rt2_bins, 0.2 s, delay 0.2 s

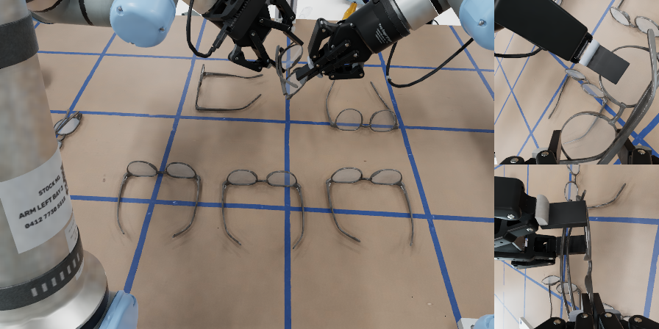R 465 -15 180, -1 74 -67, 9 -67 -74, 4. L 532 12 176, 14 -73 -67, -53 51 -67, 53. Camera -134 47 572, 69 4 -72, 6 -100 1

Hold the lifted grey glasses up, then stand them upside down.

0 128 128 128 128 128 128 255 128 128 128 128 128 128 52
